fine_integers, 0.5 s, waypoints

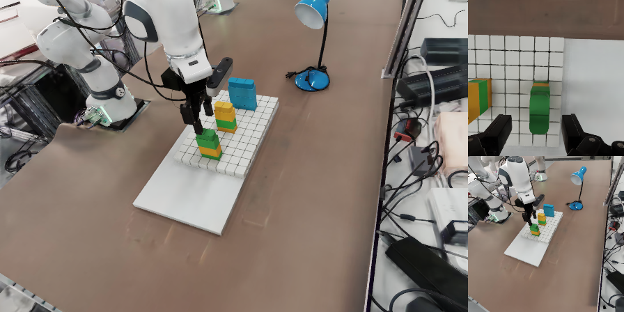R 495 -130 189, 0 0 -100, 4 -100 0, 56. Camera 857 -626 722, -33 57 -75, 92 37 -12
49525,-12985,18917,31375,585,35,5568

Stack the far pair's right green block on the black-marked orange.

44442,-7369,24388,31377,-102,37,5541
